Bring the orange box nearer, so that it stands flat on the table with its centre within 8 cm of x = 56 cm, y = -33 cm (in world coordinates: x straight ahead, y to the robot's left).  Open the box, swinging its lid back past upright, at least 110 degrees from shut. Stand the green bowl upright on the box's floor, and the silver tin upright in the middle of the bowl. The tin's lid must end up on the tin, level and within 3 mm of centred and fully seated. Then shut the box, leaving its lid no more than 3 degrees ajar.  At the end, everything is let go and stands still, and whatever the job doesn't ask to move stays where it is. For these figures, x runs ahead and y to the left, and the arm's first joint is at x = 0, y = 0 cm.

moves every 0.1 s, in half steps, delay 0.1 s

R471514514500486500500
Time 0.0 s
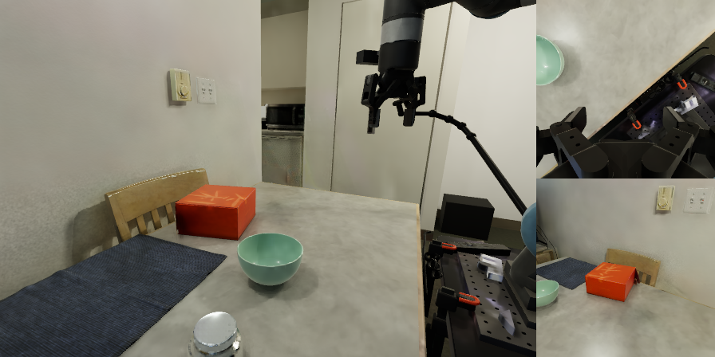C515 R568510395501600499594500533085

R443528531500474500500
R402548552500454500500
R385556563500446500500
R369564569500438500500
R369564569500438500500
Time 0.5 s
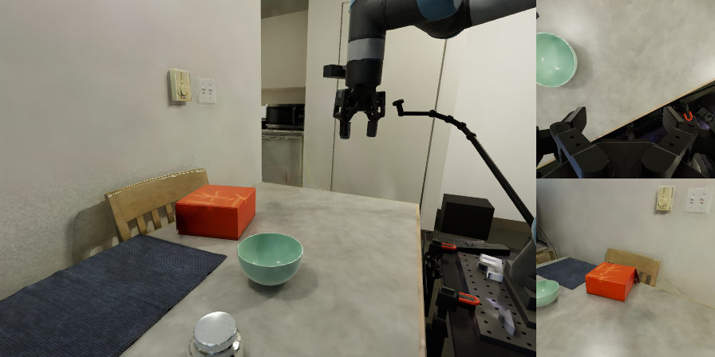C515 R548519406501600499578500562085

R369566569500438500500
R371566570500438500500
R371566570500438500500
R369566569500438500500
R369566569500438500500
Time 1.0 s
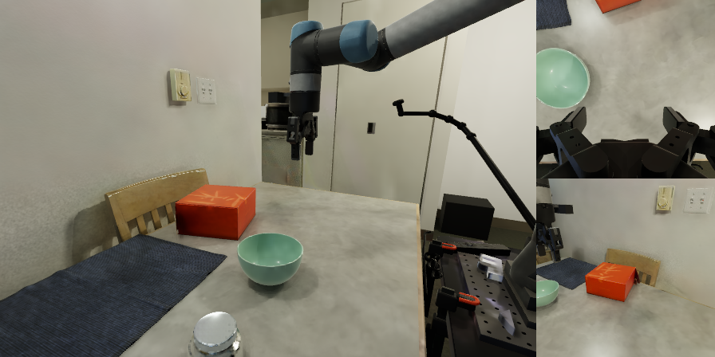C515 R518533422500600500540500592085

R369566569498440499500
R369564569498438499500
R369564569500438500500
R369562569500436500500
R369562569500436500500
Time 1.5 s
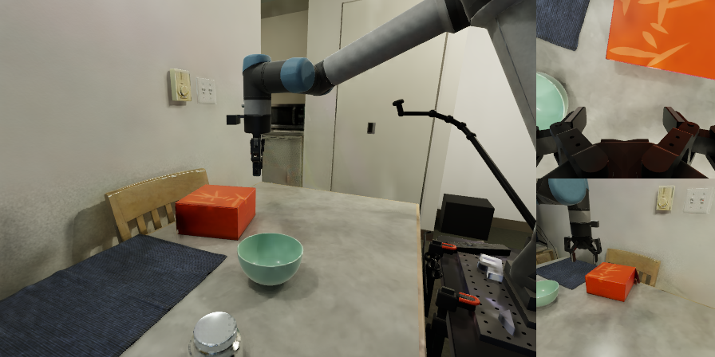C515 R488547438500600500493500600085

R370556567498438499500
R374554565500440500500
R400544551500452500500
R425534539500462500500
R464520517499482497500
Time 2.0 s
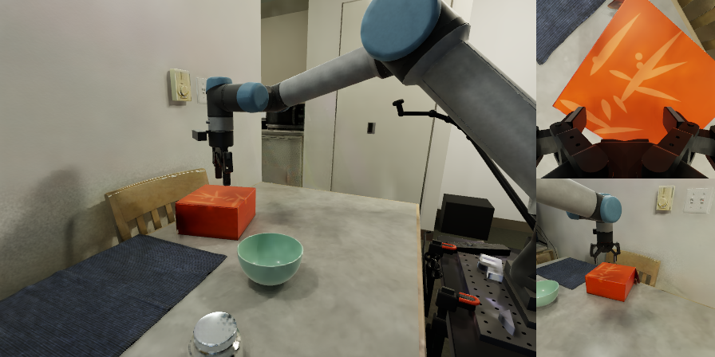C515 R463557452499600501452499588085

R487512505499492497500
R502508497
R502506497
R501504498
R502506497
R501504498
hold
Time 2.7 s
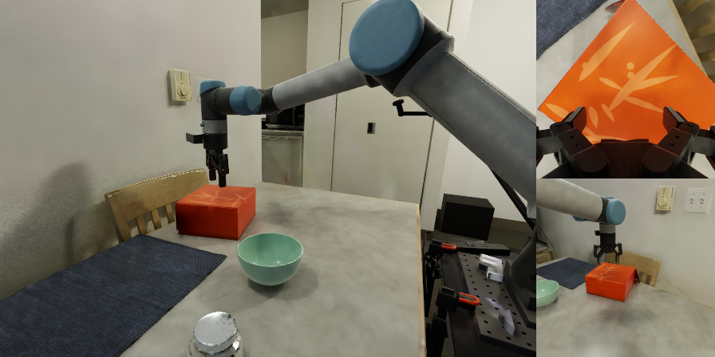C515 R461558452500600500449500586085

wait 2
R470506484
R438508470
R400512455
R388514448
R389528447
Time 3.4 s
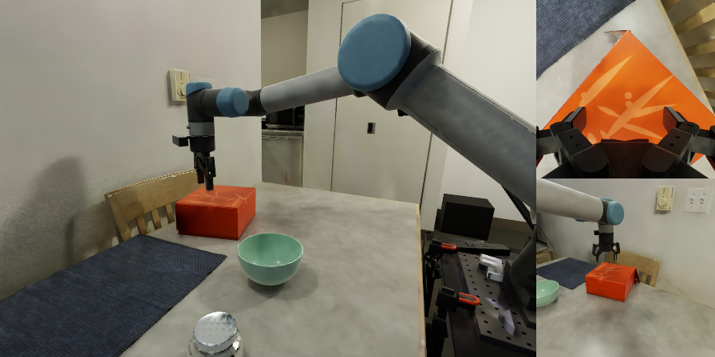C515 R446560446500600500449500586085

R398536451
R438560470
R468574486
R509566508
R520544516
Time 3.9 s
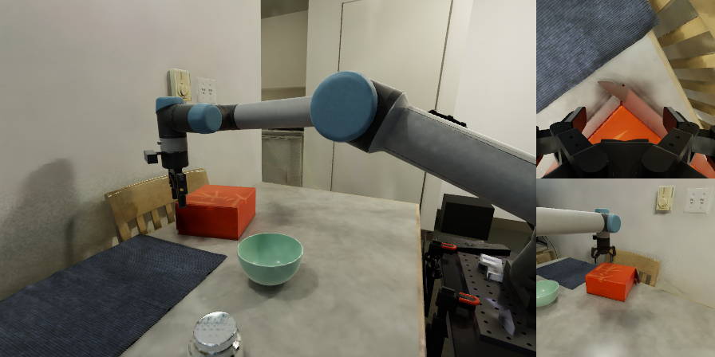C515 R433573439500600500449500586085

R531520533500510500500
R529504543500520500500
R534494571499538502500
R542492588501548503500
R553490601502552501500
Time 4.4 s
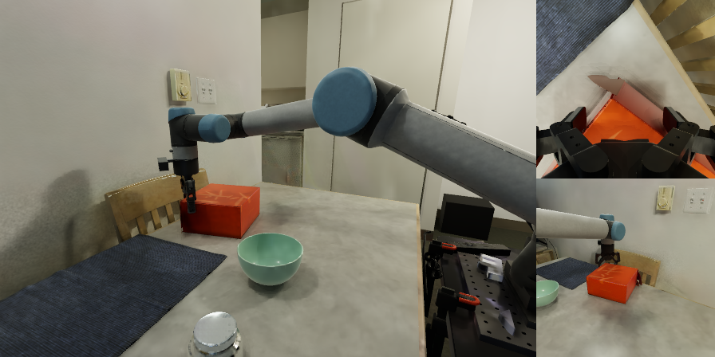C515 R441577451500600499467501594085

R559490598502548501500
R568490592500542500500
R574492586500538500500
R584490576500532500500
R590490570502528501500
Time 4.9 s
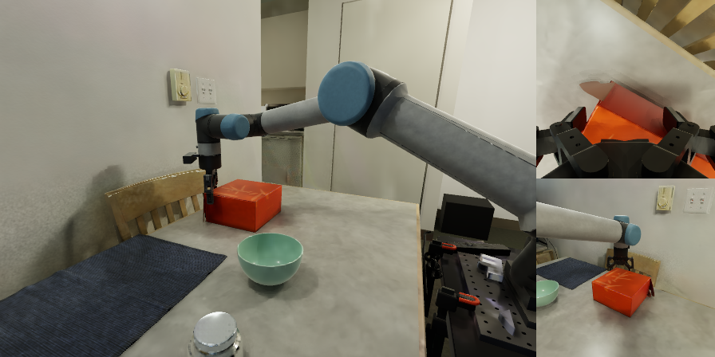C515 R454577469501600499496501600085

R598490559502524501500
R600490553502522501500
R605490542502518501500
R606490535502516501500
R611490524502512501500
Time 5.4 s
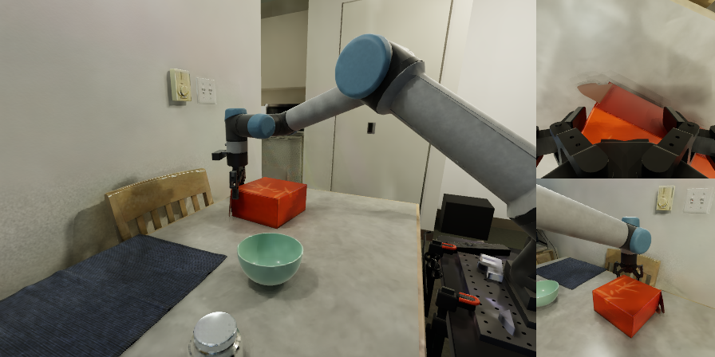C515 R476577480501600500513500599085

R610490519501510503500
R612490513501506503500
R611492510
R613492504
R613492501500502500500
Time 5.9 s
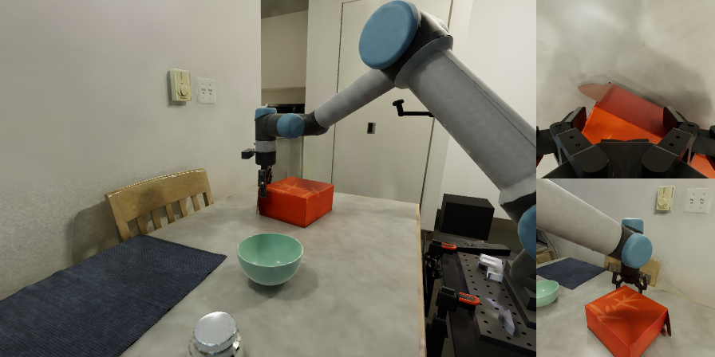C515 R504576483500600499519501598085

R612492498
R612492498
R596492497
R582492497502498501500
R544492499
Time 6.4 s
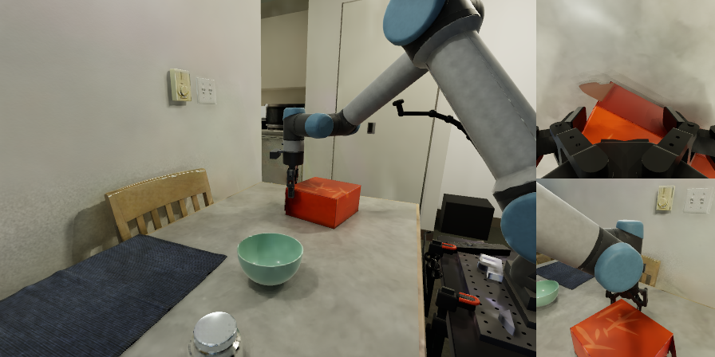C515 R527576482500600499520501598085

R521494502
R501494503
R501494503
R501494503
R501494503
R501496503
hold
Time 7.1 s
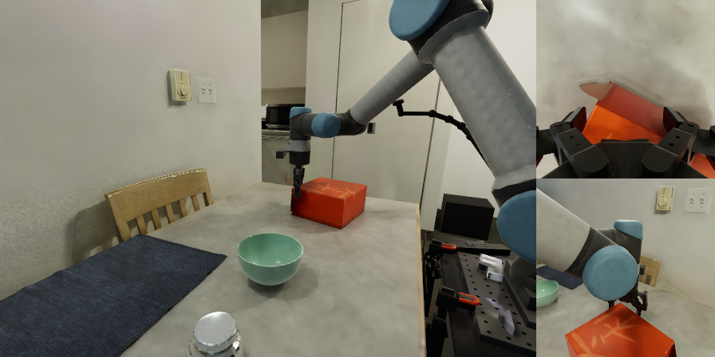C515 R529575482500600499519501598085

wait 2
R468494493500496483460
R435492485496494466460
R418504479494488445460
R428520478491488438460
R463538483491488441471
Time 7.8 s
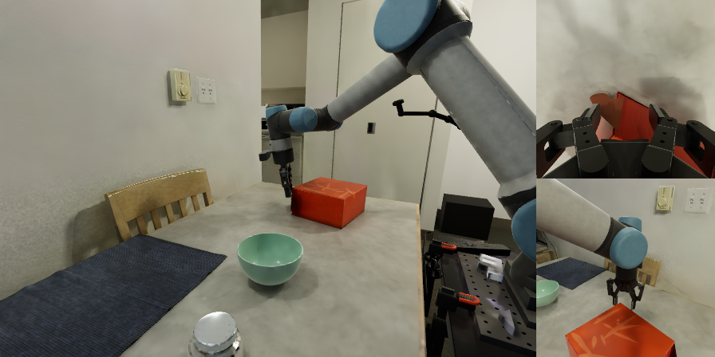C515 R518575479528596497513499599044

R492546487493490449482
R528544495496494471495
R539534500497496486500
R531530511
R512530522
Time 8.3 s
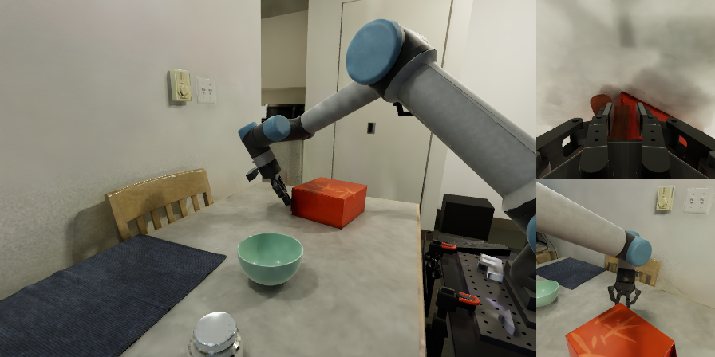C515 R521582479548587496508500600026

R497530529500496500500
R497530529500492500500
R490526529501476496500
R484522530498462492500
R477514530500446486500
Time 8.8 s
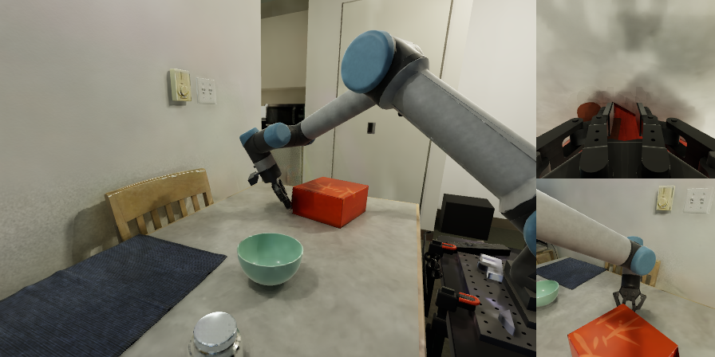C515 R520587485549587501499499600026

R475510529501442484500
R487504523508442477500
R504502515515446471500
R515500510538464475500
R515498513558480486500
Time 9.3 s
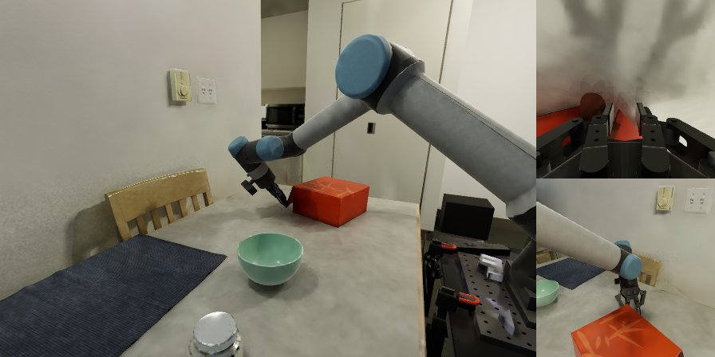C515 R518587492557575534455495589026

R503488521567506504500
R488480528562522513500
R480474530555532525500
R479474527554532527500
R485470522553532533500
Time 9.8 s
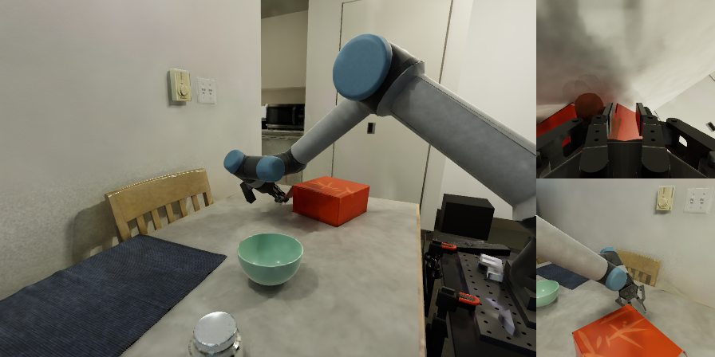C515 R517581498558558558471449581026

R485468519554532534500
R489466512552532537500
R490462508550532536500
R493464503548532537500
R494462501546532536500
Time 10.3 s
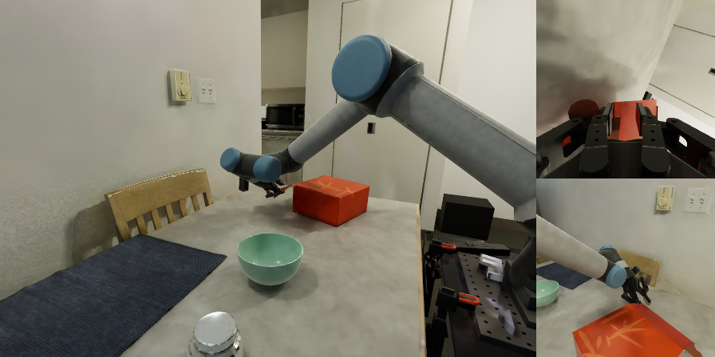C515 R515573501559549564508417556026

R497468501537524527500
R498474499527518521500
R498488496515508510500
R498496496506504506500
hold
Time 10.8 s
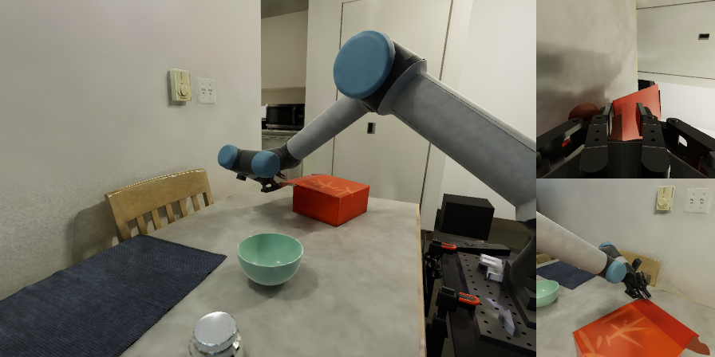C515 R514568501560545566527411536026

hold
hold
hold
R503476507507512507500
R508450513516524516500
R514412505529536529500
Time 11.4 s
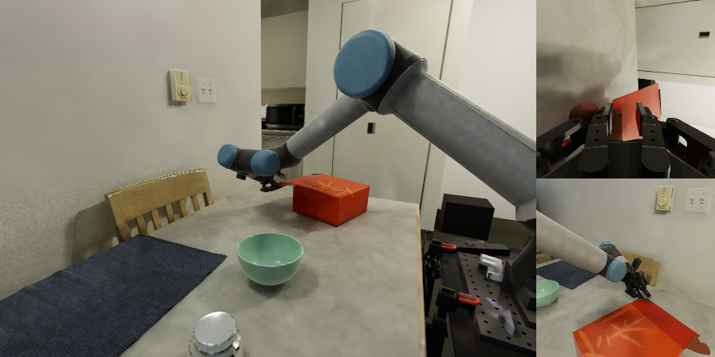C515 R515565502563545563533411531026

R519392489535540538500
R526378472540542544500
R531376465540542544500
R541378453540540544500
R549378446540538544500
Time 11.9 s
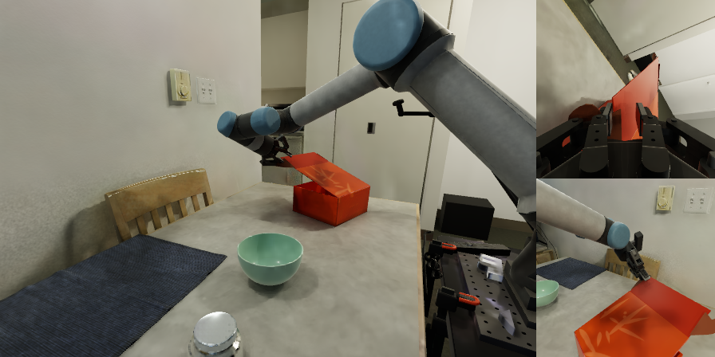C515 R521539496567548557563423491026

R561386435539538546500
R565392428539538546500
R575406418534536547500
R578416413529536546500
R584432404522534546500
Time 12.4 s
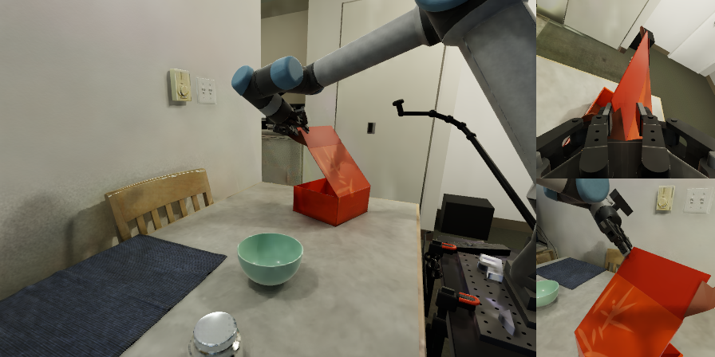C515 R535515480564556553577458452026

R587440399522536546500
R592458396521532541500
R595466395522530539500
R596484393521528536500
R597494392520528535500
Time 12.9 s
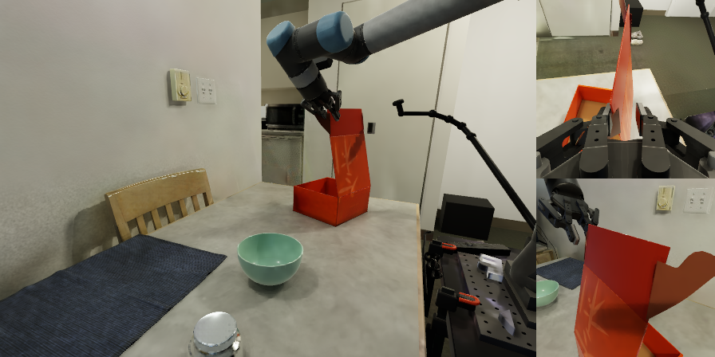C515 R556505456556568548570493429026

R594518397522528532500
R590534402524526528500
R580558417528526526500
R572568425531524526500
R552592451533522520500
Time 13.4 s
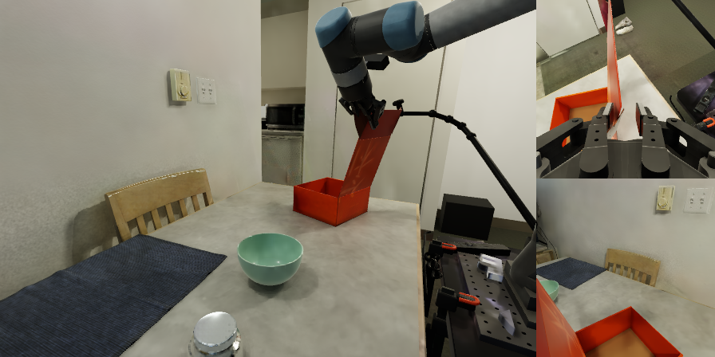C515 R575513436550570551553522418026

R536606469535520516500
R524614482534518511500
R525610481532518510500
R526606479534522511500
R525604478536526515500
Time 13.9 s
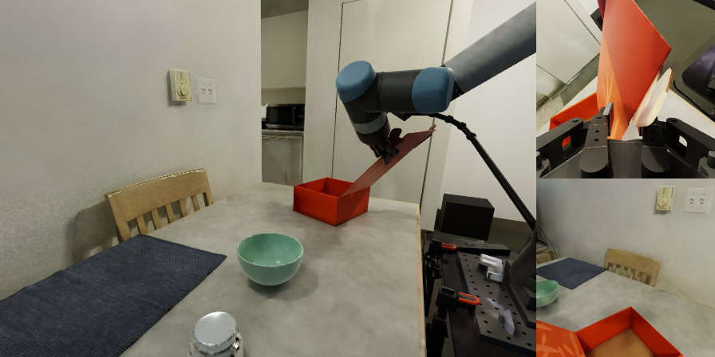C515 R582536430552560561536549421026

R528598473540532520500
R533592469543536522500
R529580471539534521500
R523572477535528519500
R516558484525520517500
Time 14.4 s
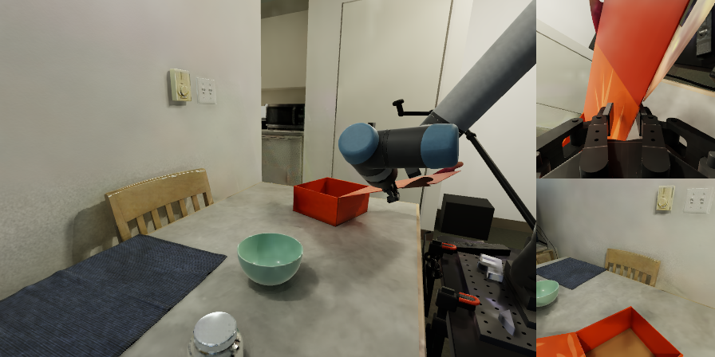C515 R588555424559549564508576435026

R513552487522518515500
R507530493509510508500
R503516495503504502500
R501504498
R501504498
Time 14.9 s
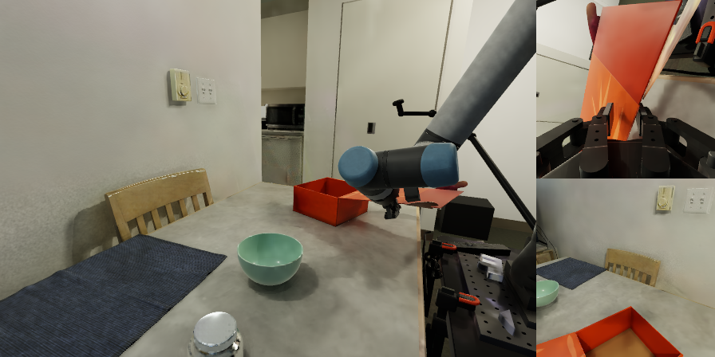C515 R590561423561547564498581442026

R501504498
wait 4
R480484479
R461470457
R428458432496498507500
R410462422491496510500
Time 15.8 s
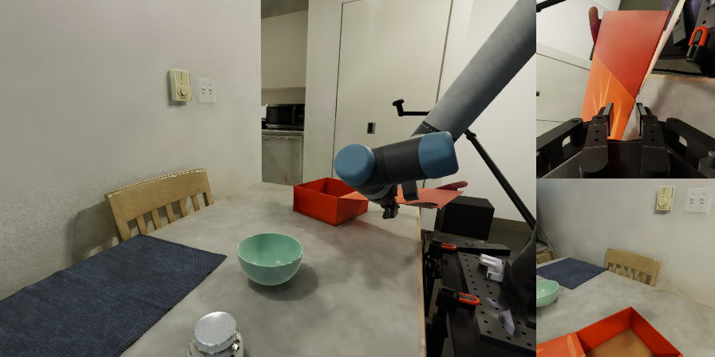C515 R586558418561548564498581441026

R383476419477490520500
R372490418468486526500
R363502417460482531500
R362500414460484531500
R361500416460482531500
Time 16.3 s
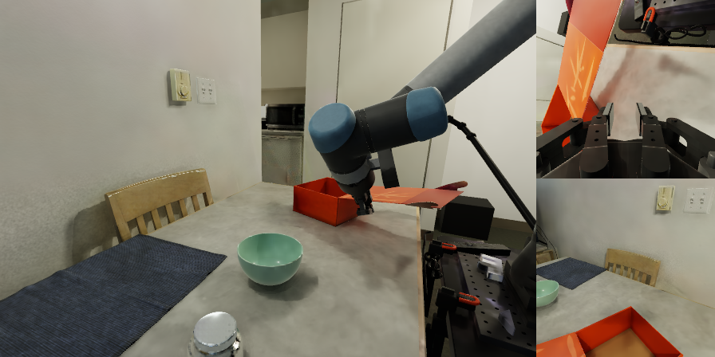C515 R556555397543572554491563423026

R361500416460484531500
R361502416460482531500
R361502416459484533500
R361502416459482533500
R361502416460484531500
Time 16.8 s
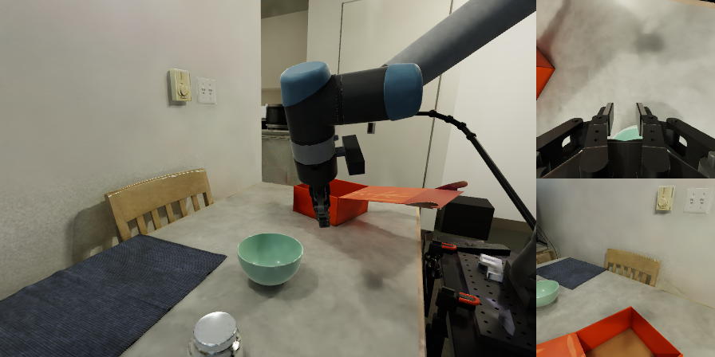C515 R529556380519592533490536407026

R370524424468486526500
R382546432474488521500
R415558455487492513500
R440554471494496506500
R472532491
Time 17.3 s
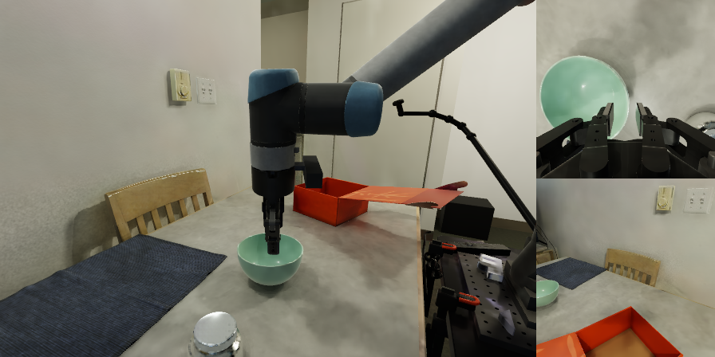C515 R503565365501599514495514401026

R485512497
R497496501
R497496501
R497496501
R497496501
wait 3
R501522506
R504546512
R505560513
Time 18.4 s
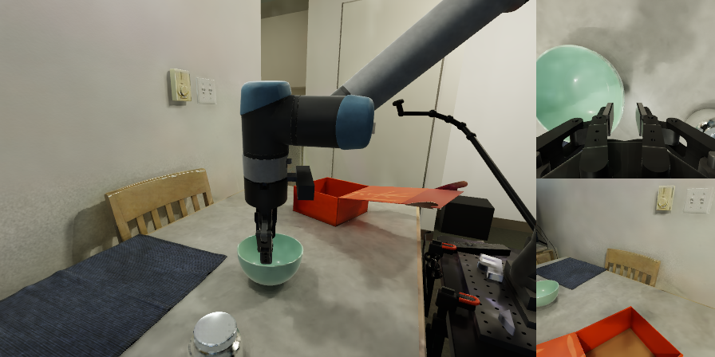C515 R501570365500599514495514401026

R505556511
R504536505
R505520503
R504506501
R504506501
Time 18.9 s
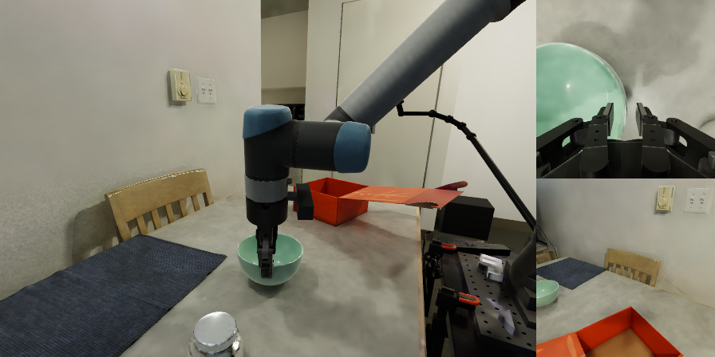C515 R502577366500599514495514401026

R503506499
R503506499
R503504499
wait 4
R500500500500500500474
R500500500500500500474
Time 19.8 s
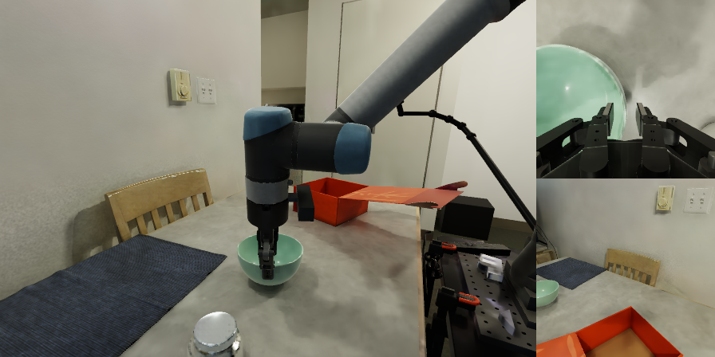C515 R502577366501599514495514401026

R500498500500500500474
R500498500500500500489
R504476508500500500495
R508456517500500500495
R521422543500500500495
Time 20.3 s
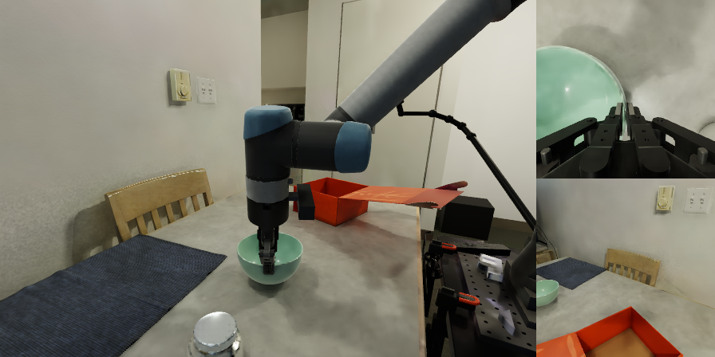C515 R503574367501599514495514401005

R532406563
R550410594
R559430610
R569448623
R569452623
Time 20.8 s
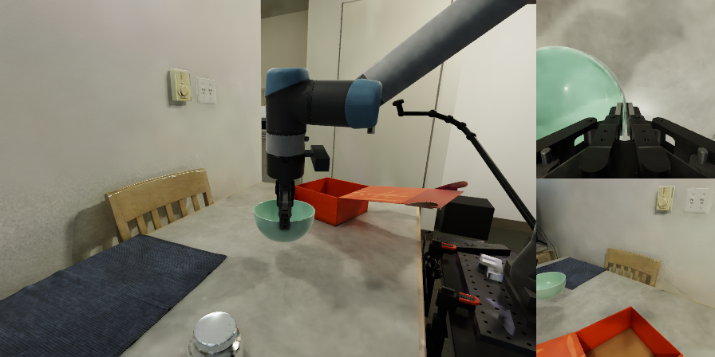C515 R513558388501599514495514401005

R570456625
R569456626
R570458625
R572458626
R572464626
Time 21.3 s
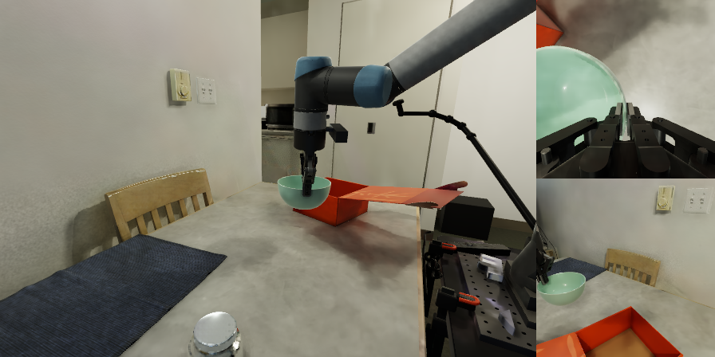C515 R529549416501599514495514401005

R573470628
R570480629
R571486630
R570492632
R570498632
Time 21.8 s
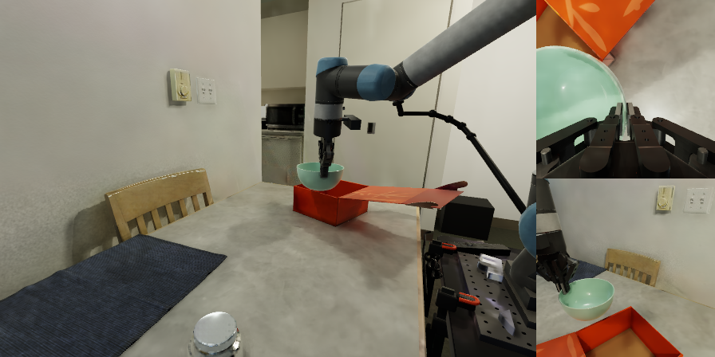C515 R544546442501599513495514401005

R566500627
R564502623
R551500597
R537500573
R517498536
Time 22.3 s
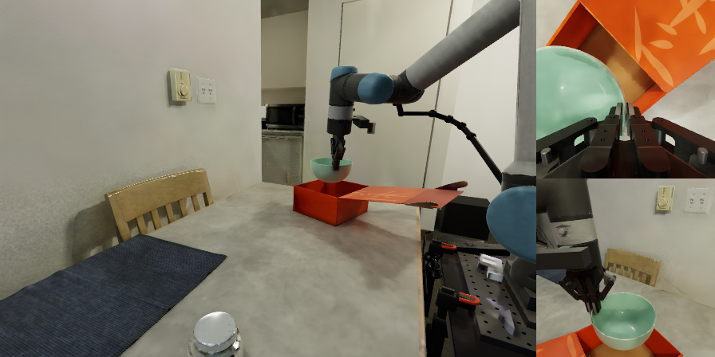C515 R559547469501599513495513401005

R507496519
R498496503
R498496503
R498496503
R498496503
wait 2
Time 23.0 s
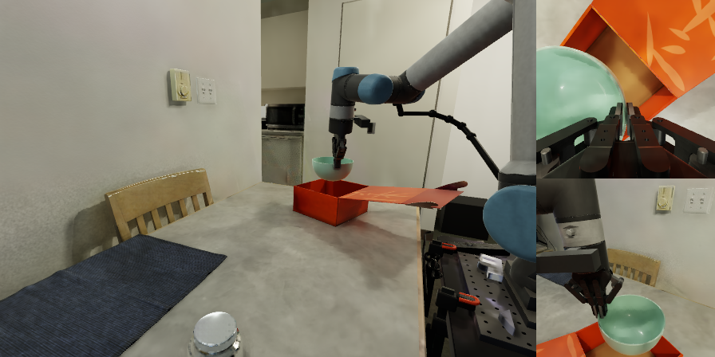C515 R560546471501599514495514401005

hold
R500532500
R500564500
R500598500
R501608498
R501610498
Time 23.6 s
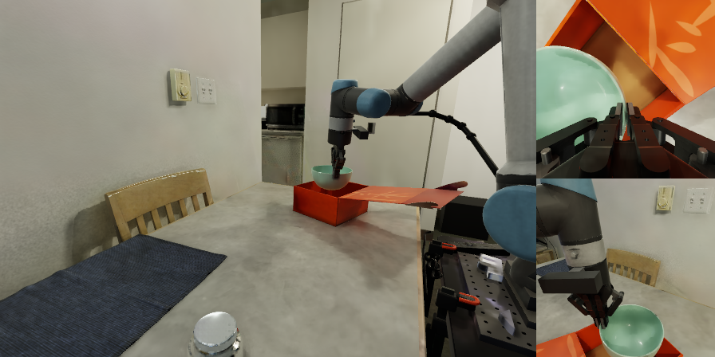C515 R560560472501599514495514401005

R502602497
R501576498
R501556496
R502528497
R502514497
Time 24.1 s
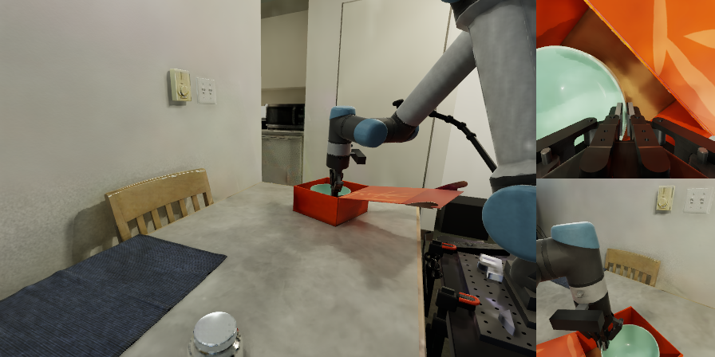C515 R560576472501599514495514401005

R502502497
hold
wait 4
R501468503499502502540
R502436508499502502540
R493390500500502500540
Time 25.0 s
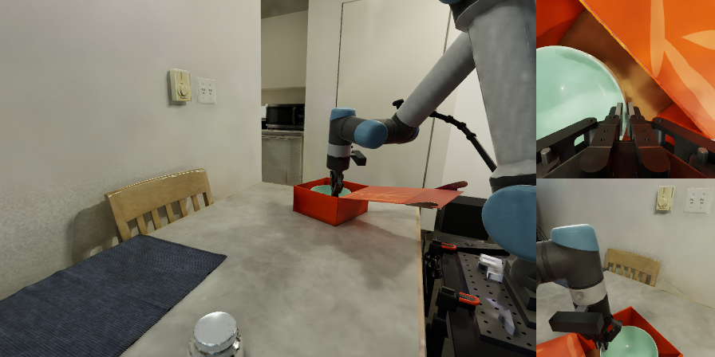C515 R560574471501599513495513401011

R483372489500500500540
R458406438498500499540
R438456395497500501540
R424498362497500501534
R424502362497500501522
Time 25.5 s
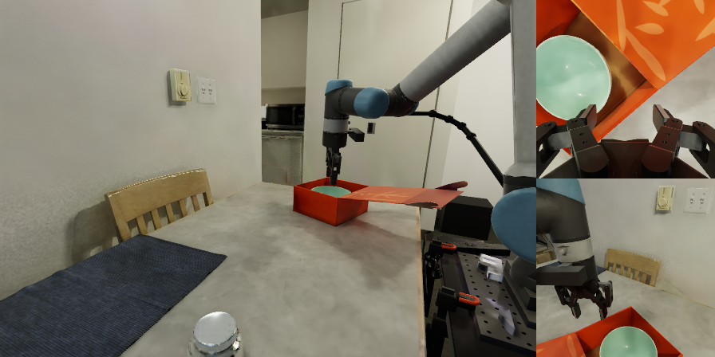C515 R550556456501599511494511401075

R424508362497500501510
R424508362497500501500
R425508360497500501500
R425508360496500499500
R425508360
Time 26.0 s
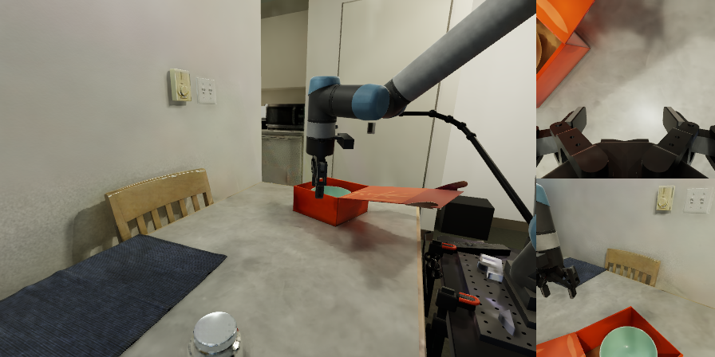C515 R533558424500600509494509401085

R425510360496500499500
R424508359494500501500
R424510359
R422508361
R424510362497500501500
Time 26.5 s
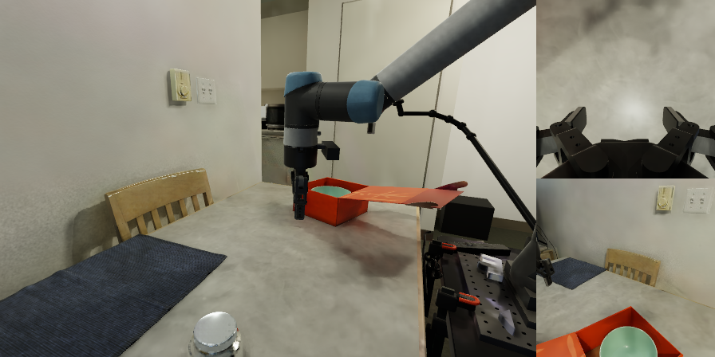C515 R516560393500600506495506400085

R422510361496500499500
R424510362
R422510361496500499500
R422510361
R424512359494500501500
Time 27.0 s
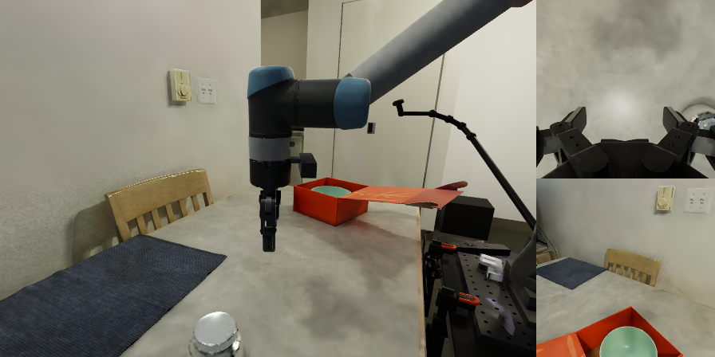C515 R501562364500600503495503400085

R424512359
R429532370496500499500
R433552380
R452564414
R465558440
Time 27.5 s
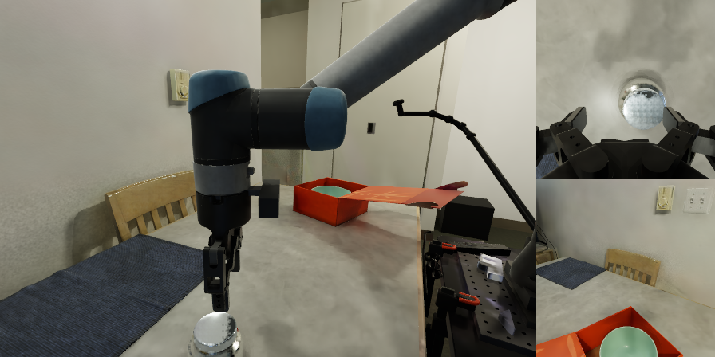C515 R484570333500600500495500400085

R483534474
R491514489
hold
hold
hold
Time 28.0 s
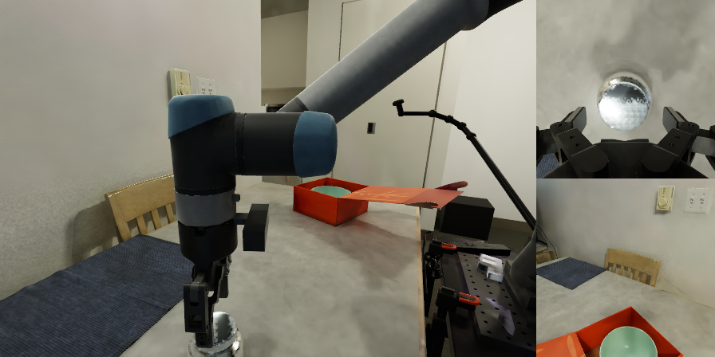C515 R482575330500600500495500400085

hold
R500508500
R502516501
R502522501
R502524501
R502524501
R503524502
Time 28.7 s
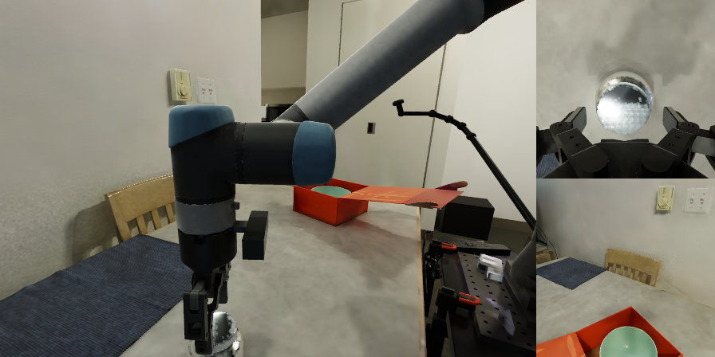C515 R482578330500600500495500400085

R503524502
R503524502
R503526502
R504526501
R504526501
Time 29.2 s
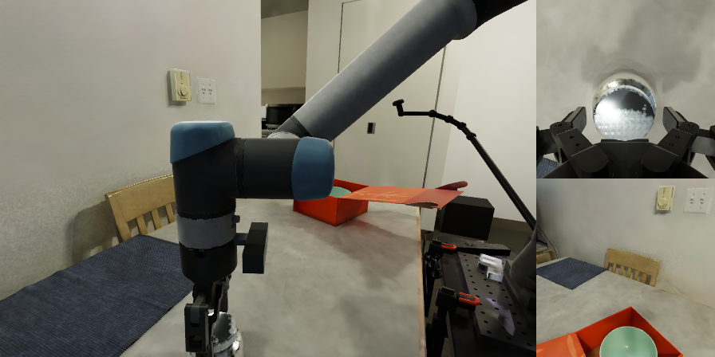C515 R482583330500600500495500400085

R504524501
R504524501
R503524499
R503518499
R504510501
